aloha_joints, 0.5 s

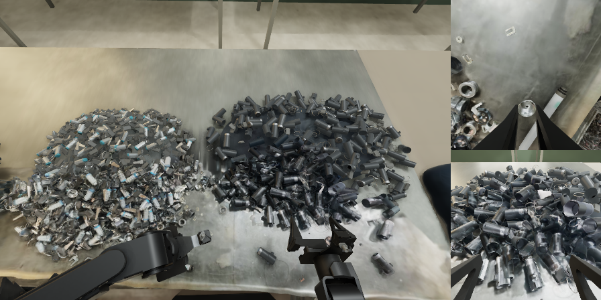R joints 5 4 -1 -105 -5 -1 32, 437 -226 97, 93 0 -38, -1 -100 0, 99. L joints 48 -36 -78 94 53 -14 -69, 375 117 38, 4 -17 -99, -95 -32 2, 20. Camera 361 13 646, 46 -3 -89, -1 -100 2
[0.835, -0.633, -1.366, 1.644, 0.933, -0.241, -1.198, 0.20, 0.093, 0.074, -0.020, -1.841, -0.079, -0.011, 0.565, 0.99]

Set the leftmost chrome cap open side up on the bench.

[0.833, -0.617, -1.382, 1.590, 0.909, -0.263, -1.153, 0.08, 0.093, 0.074, -0.020, -1.841, -0.079, -0.011, 0.565, 0.99]
